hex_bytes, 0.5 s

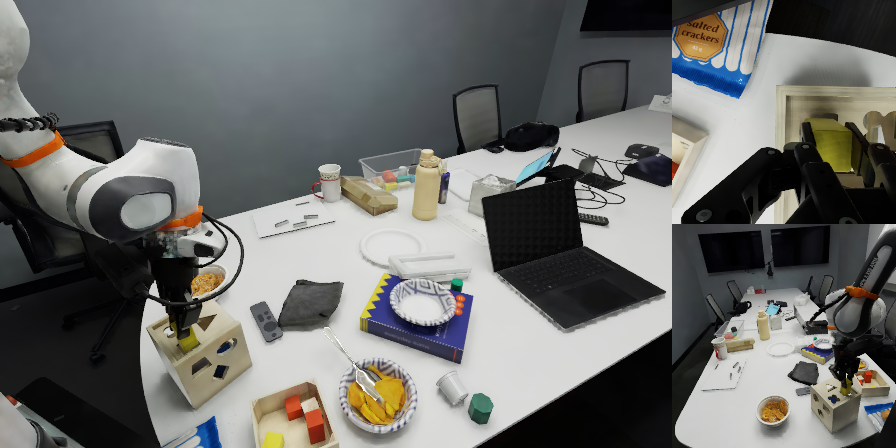R -316 469 426, -17 97 -18, -73 0 69, 28. Camera 649, -3 52 86, 100 5 0

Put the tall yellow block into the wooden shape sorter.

7E9803892800800800FFE
